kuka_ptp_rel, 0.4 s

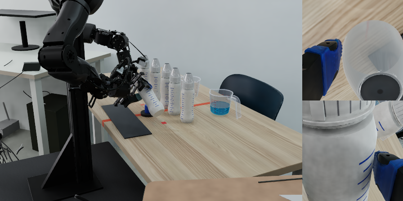R joints -36 34 -26 102 -35 -26 0, 205 -120 136, 91 28 -29, 40 -51 76, 47. L joints -24 -41 51 89 -49 -5 61, 262 128 80, 15 -24 -96, -64 -76 9, 42. Camera -270 -1127 508, 42 84 -34, 90 -45 0

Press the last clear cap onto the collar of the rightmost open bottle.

R: GRIP(27.9)
L: PTP_REL {A1 7.90, A2 -1.15, A3 -13.46, A4 17.53, A5 -22.28, A6 19.40, A7 2.57}
L: GRIP(24.7)
